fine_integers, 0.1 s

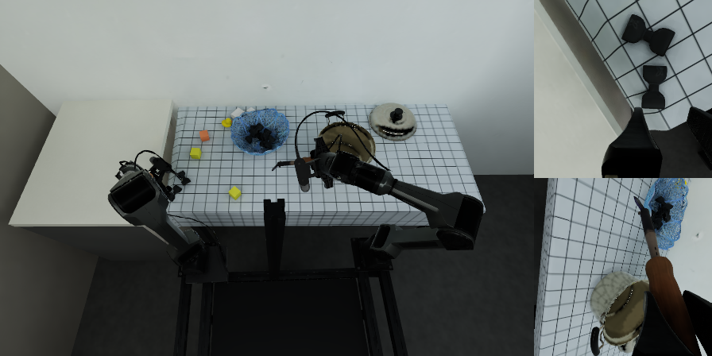R 228 -98 279, 57 16 -81, 78 21 59, 30. L 243 435 67, 19 -11 -98, -54 -84 -1, 50. Camera -197 43 1008, 46 1 -89, -3 -100 -2
22844,-9826,27903,16234,21282,7022,2969,24282,43542,6700,29483,-8739,3251,4977

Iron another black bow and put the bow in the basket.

22843,-9832,27899,16238,21279,7024,0,23906,43234,6486,29313,-8542,3116,5046
